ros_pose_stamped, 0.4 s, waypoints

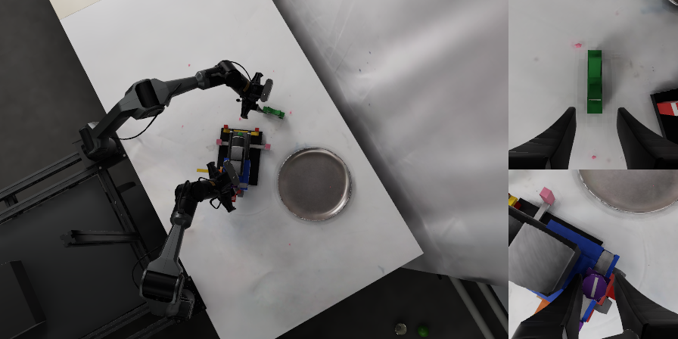R 332 -48 142, 53 -5 -85, -6 -100 2, 30. L 554 165 65, 34 -37 -86, -74 -67 0, 39. Camera 310 -223 1442, 8 14 -99, 88 -48 0
right_pose: {position: {x: 0.3321, y: -0.0479, z: 0.1424}, orientation: {x: 0.960, y: -0.028, z: 0.277, w: 0.020}}
right_gripper: {position: 0.0300}
left_pose: {position: {x: 0.5544, y: 0.1646, z: 0.0653}, orientation: {x: 0.882, y: -0.393, z: 0.238, w: 0.104}}
left_gripper: {position: 0.0395}

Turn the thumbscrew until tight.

right_pose: {position: {x: 0.3330, y: -0.0466, z: 0.1534}, orientation: {x: 0.930, y: 0.229, z: 0.279, w: -0.068}}
right_gripper: {position: 0.0302}
left_pose: {position: {x: 0.5543, y: 0.1647, z: 0.0654}, orientation: {x: 0.882, y: -0.393, z: 0.238, w: 0.104}}
left_gripper: {position: 0.0402}
